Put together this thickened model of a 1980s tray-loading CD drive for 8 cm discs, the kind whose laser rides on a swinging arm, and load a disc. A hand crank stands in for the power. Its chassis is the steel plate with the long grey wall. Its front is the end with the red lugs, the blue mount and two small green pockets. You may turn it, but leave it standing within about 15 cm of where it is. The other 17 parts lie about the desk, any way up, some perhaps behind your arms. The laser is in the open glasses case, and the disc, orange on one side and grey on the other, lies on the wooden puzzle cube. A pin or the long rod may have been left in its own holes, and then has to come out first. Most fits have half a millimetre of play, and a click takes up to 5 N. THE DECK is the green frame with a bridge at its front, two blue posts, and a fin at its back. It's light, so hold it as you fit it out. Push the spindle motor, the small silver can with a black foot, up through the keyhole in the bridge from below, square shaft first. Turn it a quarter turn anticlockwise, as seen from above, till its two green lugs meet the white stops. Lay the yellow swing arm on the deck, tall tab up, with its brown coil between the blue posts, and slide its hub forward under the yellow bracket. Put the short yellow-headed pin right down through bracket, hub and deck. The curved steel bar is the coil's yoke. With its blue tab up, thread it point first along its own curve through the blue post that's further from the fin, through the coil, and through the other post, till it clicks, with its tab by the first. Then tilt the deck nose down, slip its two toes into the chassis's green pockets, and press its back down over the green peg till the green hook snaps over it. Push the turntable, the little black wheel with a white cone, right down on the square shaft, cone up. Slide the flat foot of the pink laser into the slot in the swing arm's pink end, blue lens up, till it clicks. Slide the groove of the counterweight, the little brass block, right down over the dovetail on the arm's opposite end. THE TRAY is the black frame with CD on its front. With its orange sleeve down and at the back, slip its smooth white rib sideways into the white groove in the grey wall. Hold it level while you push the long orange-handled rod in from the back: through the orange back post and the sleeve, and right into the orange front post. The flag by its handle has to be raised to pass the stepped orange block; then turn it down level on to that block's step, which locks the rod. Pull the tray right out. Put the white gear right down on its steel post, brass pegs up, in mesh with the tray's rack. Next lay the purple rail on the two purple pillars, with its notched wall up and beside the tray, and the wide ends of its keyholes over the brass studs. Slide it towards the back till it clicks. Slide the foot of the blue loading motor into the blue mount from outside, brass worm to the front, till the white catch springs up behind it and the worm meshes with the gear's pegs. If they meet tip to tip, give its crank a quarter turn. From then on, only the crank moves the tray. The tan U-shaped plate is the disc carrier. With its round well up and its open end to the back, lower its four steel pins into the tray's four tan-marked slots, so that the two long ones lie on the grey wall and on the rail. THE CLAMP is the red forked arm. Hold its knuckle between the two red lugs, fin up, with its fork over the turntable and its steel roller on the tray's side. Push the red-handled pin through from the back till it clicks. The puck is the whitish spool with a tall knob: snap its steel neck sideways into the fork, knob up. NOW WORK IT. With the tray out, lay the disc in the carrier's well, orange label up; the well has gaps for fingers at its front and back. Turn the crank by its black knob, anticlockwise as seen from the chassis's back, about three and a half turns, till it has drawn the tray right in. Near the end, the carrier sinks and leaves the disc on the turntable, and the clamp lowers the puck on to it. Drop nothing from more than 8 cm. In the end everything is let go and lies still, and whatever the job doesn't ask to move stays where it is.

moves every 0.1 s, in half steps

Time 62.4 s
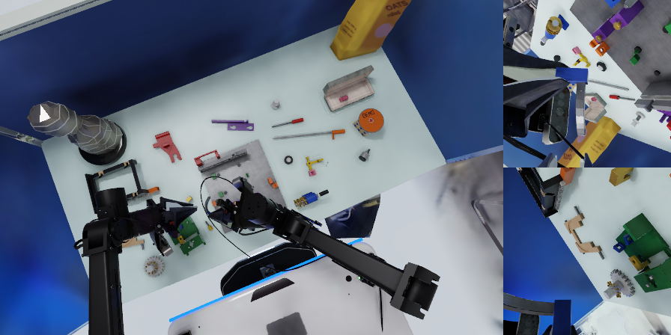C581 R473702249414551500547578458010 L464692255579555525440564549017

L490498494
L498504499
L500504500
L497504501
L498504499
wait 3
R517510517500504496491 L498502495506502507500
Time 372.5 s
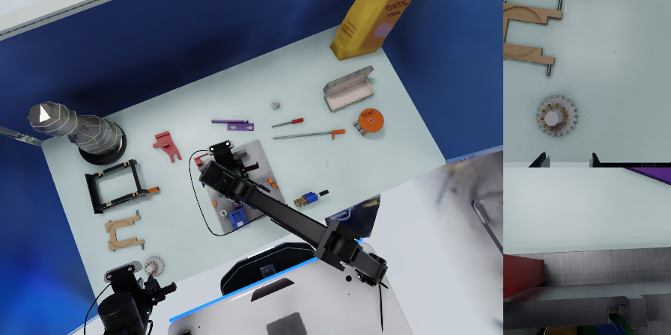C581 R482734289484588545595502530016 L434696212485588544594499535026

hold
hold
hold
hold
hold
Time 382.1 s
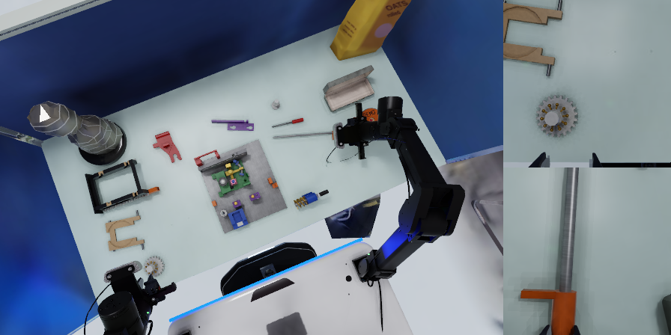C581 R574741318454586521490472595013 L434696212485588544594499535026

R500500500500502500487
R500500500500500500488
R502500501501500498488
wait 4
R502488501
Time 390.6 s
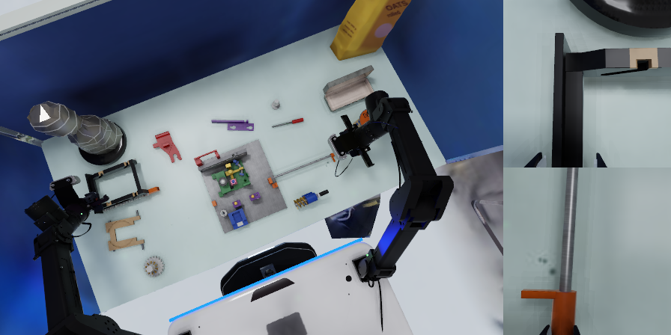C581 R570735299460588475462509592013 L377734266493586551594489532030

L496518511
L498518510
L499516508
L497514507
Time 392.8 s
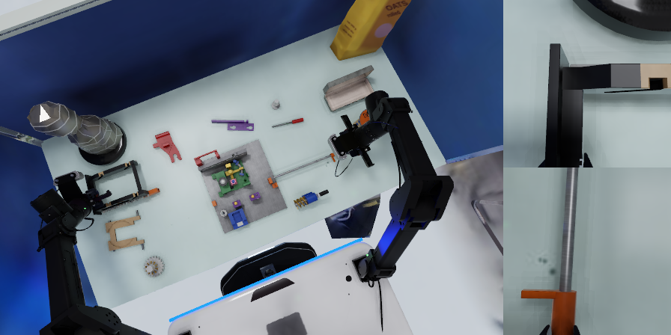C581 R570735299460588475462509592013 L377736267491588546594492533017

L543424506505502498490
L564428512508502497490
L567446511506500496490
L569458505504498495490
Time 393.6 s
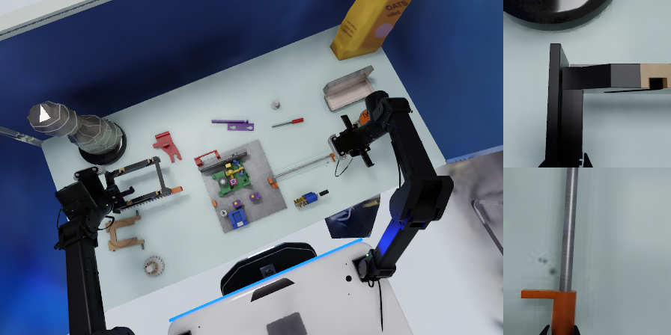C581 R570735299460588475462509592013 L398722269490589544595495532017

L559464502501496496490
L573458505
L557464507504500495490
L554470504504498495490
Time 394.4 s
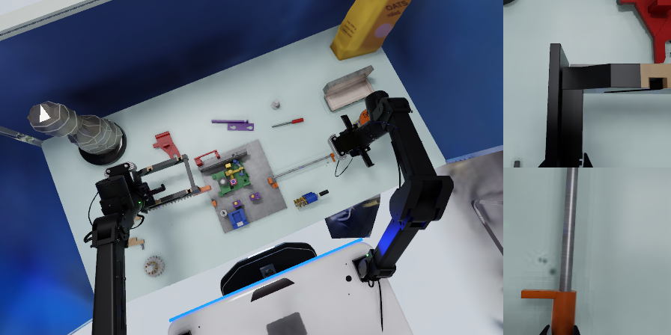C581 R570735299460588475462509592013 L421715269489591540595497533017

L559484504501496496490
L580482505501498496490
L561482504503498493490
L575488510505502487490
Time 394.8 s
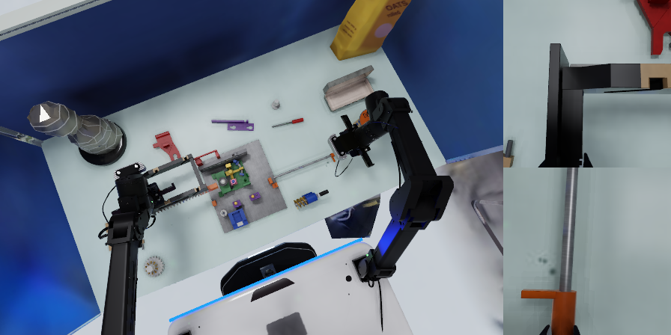C581 R570735299460588475462509592013 L426715267479591535592505540017

L604492515505508483490
L626494517505510483490
L623496520506516474490
L638504521504522467490
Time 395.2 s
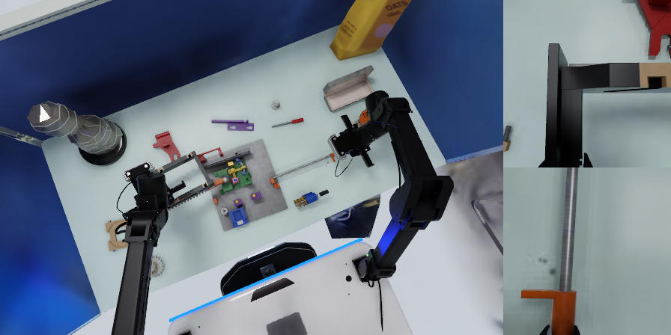C581 R570735299460588475462509592013 L432713267469589533587513547017

L650508518500524466490
L661508518500526466490
L648512517500530461490
R492498499 L651522516499530454490
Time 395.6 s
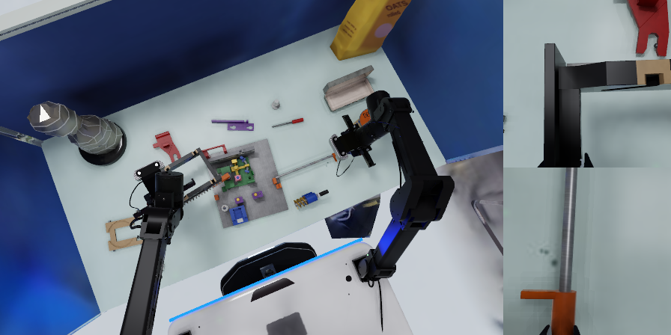C581 R572735299462589475462509592013 L438712267464587532585517550017

R490496498 L653522515499532454490
R487496499498502506490 L651520514498532456490
R486496499497502507490 L646518516498532456490
R484494498497502507490 L637514517499532459490
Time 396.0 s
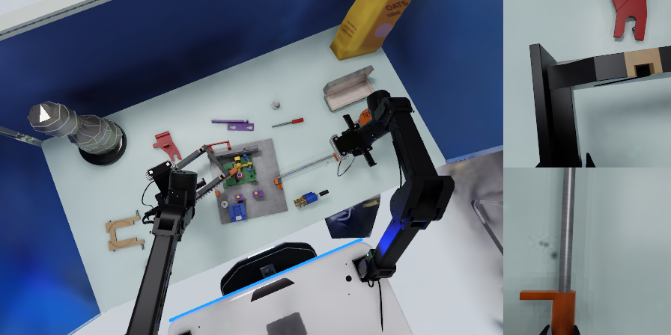C581 R573736300463590476462510592013 L445713267466589531585516549019

R481494495496502509490 L630512514501530460490
R481494495496502509490 L625510516503530460490
R479494494496502509490 L624508518503530460490
R479494494496502509490 L624508518503530460490
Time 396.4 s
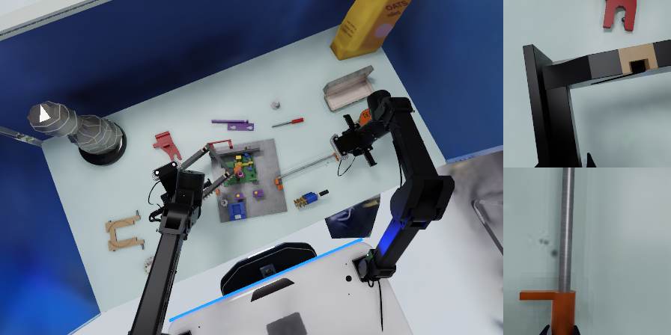C581 R573736300464590476462510592013 L448714267466589530585516550020

R479494494496502509490 L622508518502530462490
R479492494496502509490 L554500504500512483485
R479494494496502509490 L493490508503496497485
R479494494496502509490 L492488505503496497485
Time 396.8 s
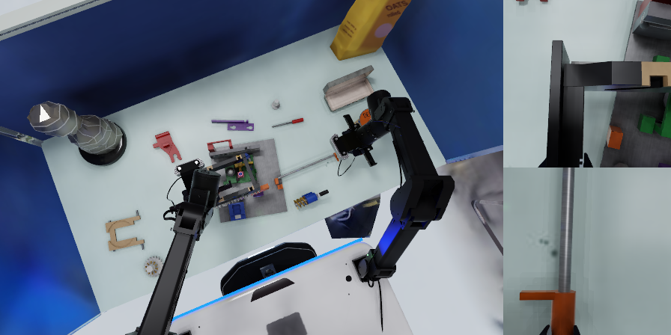C581 R573736300464590476462510592013 L464716269484593533593503536017

R479494494496502509490 L500490506502498494490
R479494494496502509490 L502492505502498494490
R479494494496502509490 L502492505502498494490
R479494494496502509490 L503494503502500494490
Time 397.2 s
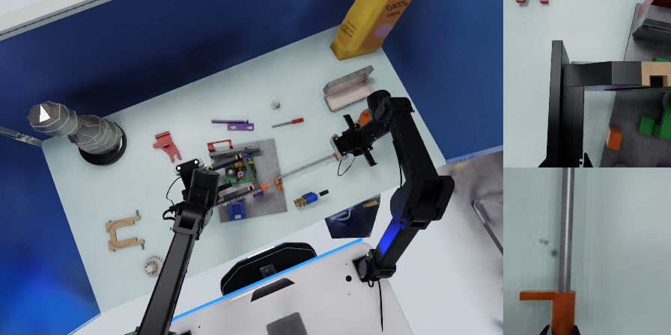C581 R573736300464590476462510592013 L464716269485593533593502536017

R479492494498502510490 L504494501
R479494494496502509490 L502496501
R478492496496502509490 L499496502
R479490494496502509490 L500496500
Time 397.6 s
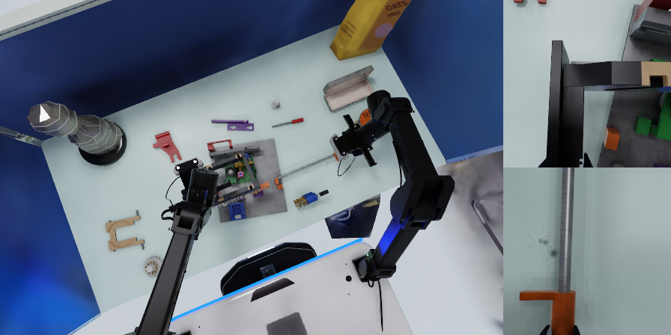C581 R573736300464590476462509592013 L464715269487593533593500537017

R479492494496502509490
R479492494496502509490
R479492494496502509490
R479492494496502509490
R479492494496502509490
R479492494496502509490
R479492494496502509490 L500508500
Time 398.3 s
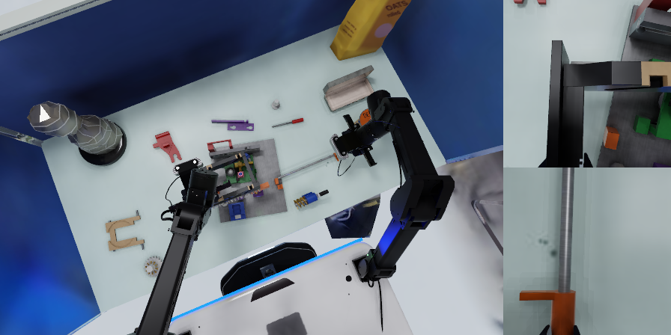C581 R573736300464590476462509592013 L464715269487593534593500537017

R479492494496502509490 L500518500
R479492494496502509490 L501532503
R479492494496502509490 L501536503
R479492494496502509490 L501528503
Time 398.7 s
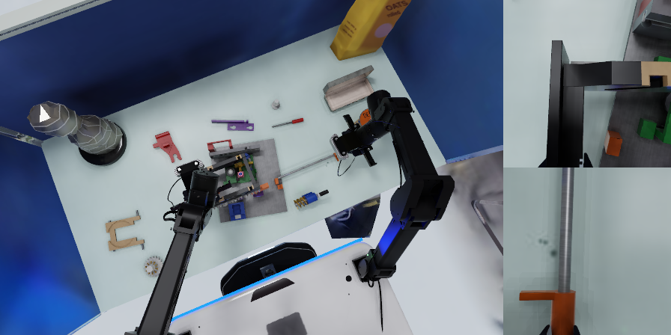C581 R573736300464590476462509592013 L464720269487593534593500537017

R479492494496502509490 L501526503
R479492494496502509490 L501526503
R479492494496502509490 L501526503
R479492494496502509490 L502526501
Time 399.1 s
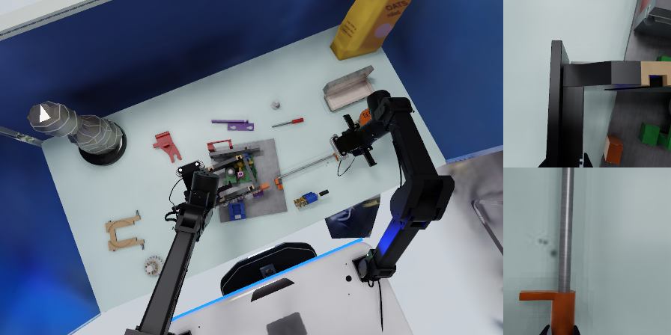C581 R573736300464590476462509592013 L464723270487593535593499537017

R479492494496502509490 L500520500
R479492494496502509490 L499522497
R479492494496502509490 L497526497
R479492494496502509490 L495530496
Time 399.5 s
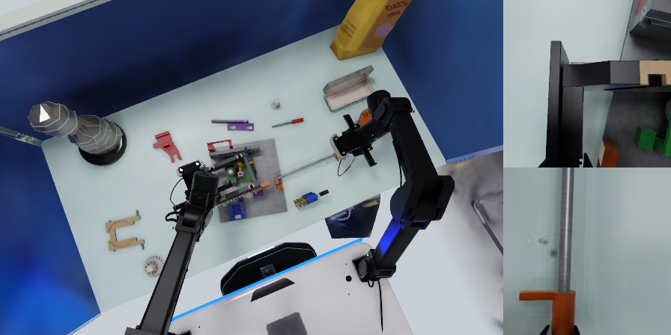C581 R573736300464590476462510592013 L465724270489592536593497537017

R479492494496502509490 L496528494494498504490
R479492494496502509490 L495524492494498504490
R479492494496502509490 L495520490494500504490
R479492494496502509490 L497516490494500504490
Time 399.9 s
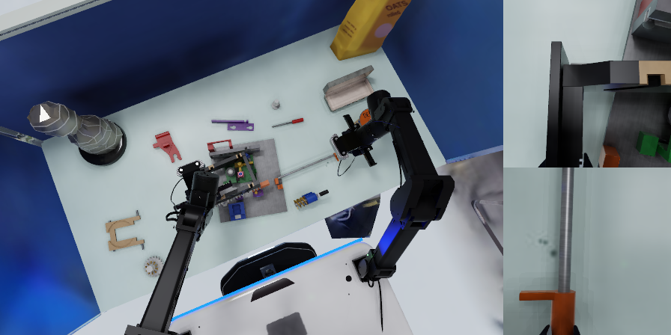C581 R573736300464590476462510592013 L465725271489592537593497537017

R479492494496502509490 L497516490494500504490
R479492494496502509490 L497516490492500503490
R479492494496502509490 L497516490494500504490
R479492494496502509490 L497514490494500504490
R479492494496502509490 L497512490494500504490
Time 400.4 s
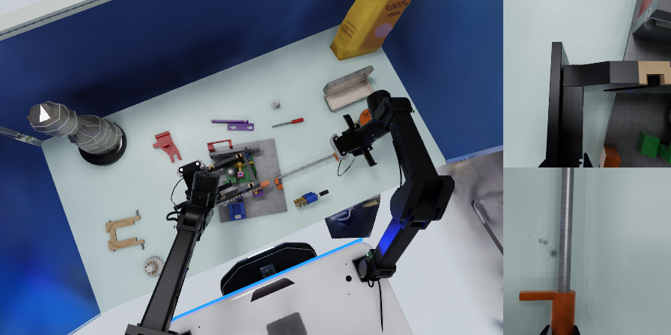C581 R573736300464590476462510592013 L465726271488592537593497538017

R479492494496502509490 L497512490495500502490
R479492494496502509490 L497512490495502502490
R479492494496502509490 L497510490495502502490
R479492494496502509490 L497510490495502502490
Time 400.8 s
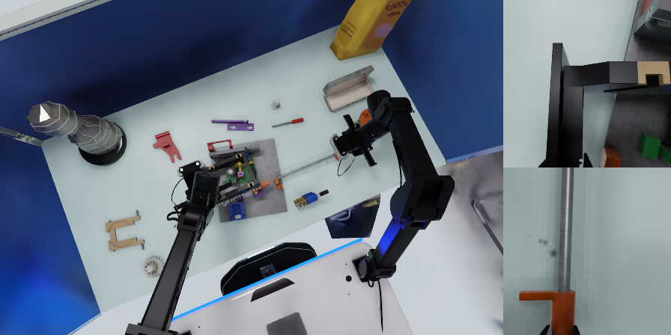C581 R573736300464590476462510592013 L464726271488592537593498538017

R479492494496502509490 L497510490495502502490
R479492494496502509490 L497514492499502504490
R479492494496502509490 L497518497502502505490
R479492494496502509490 L497520497506502507490
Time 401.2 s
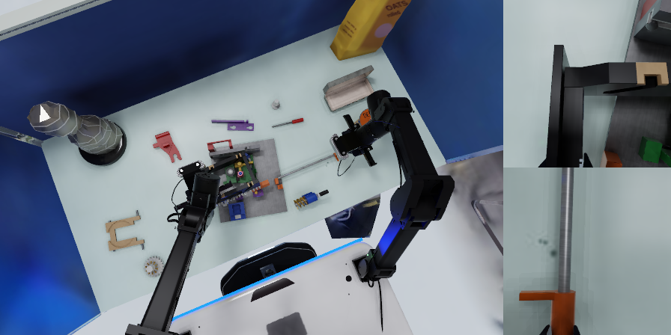C581 R573736300464590476462510592013 L464727271487591539592497538017

R479492494496502509490 L495518496502502505490
R479492494496502509490 L498516493
R479492494496502509490 L498514493494502504490
R479492494496502509490 L499512491494502504490
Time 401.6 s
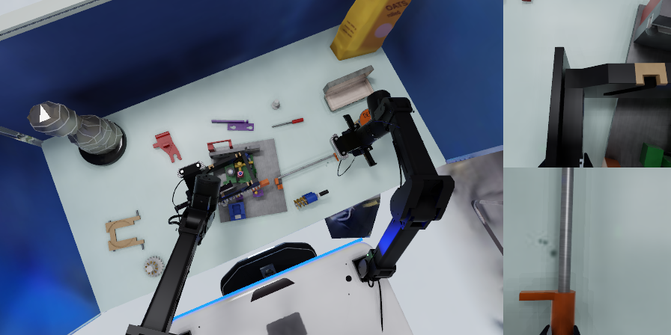C581 R573736300464590476462510592013 L464727272486590542592497538017

R479492494496502509490 L497512490495502502490
R479492494496502509490 L497514490495502502490
R479492494496502509490 L499512491495502502490
R479492494496502509490 L500512489493502502490
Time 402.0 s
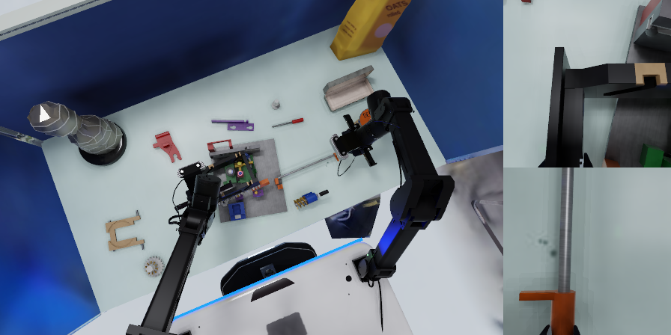C581 R573736300464590476462510592013 L464727272486590542592497538017

R481492495496502509490 L497516492499502504490
R479492494496502509490 L496518494504502506490
R479492494496502509490 L495520496507502509490
R481492495496502509490 L494522498508500512490
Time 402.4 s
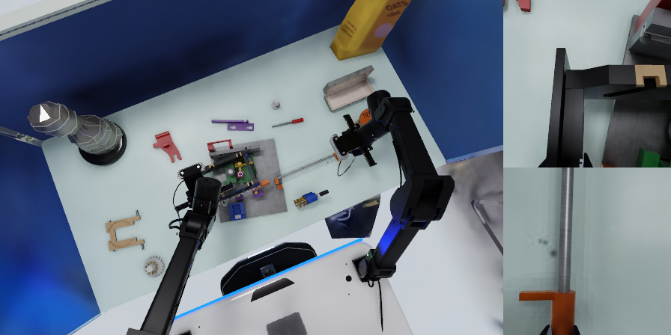C581 R573736300464590476462510592013 L464727272485587547593496537017

R479492494496502509490 L500500500500500500490
R479492494496502509490 L500500500500500500490
R479492494496502509490 L500504496
R479492494496502509490
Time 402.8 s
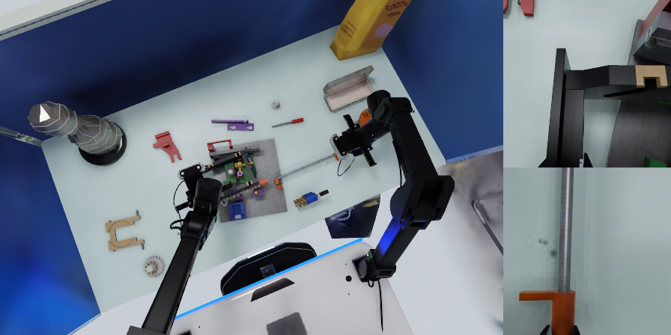C581 R573736300464590476462510592013 L463728273483586549592497538017

R479492494496502509490 L500506494497500501490
R479492494496502509490 L502510490497500503490
R479492494498502510490 L503514486494502504490
R479492494496502509490 L503512486494502504490
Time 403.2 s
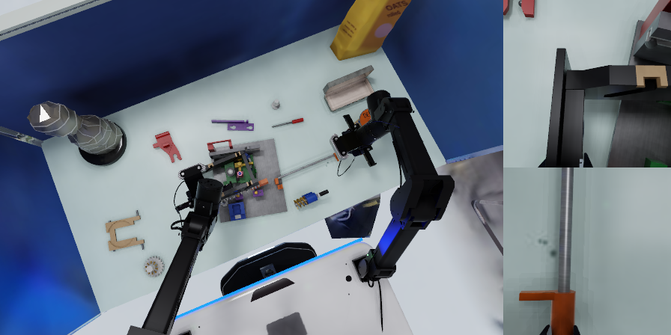C581 R573736300464590476462510592013 L463728273482585549592497538017

R479490494496502509490 L503512486494502504490
R479490494496502509490 L503512486493502502490
R479490494496502509490 L503512486493502502490
R479490494496502509490 L503514486493502502490
R479490494496502509490 L503512486493502502490
R479490494496502509490 L504512489493502502490
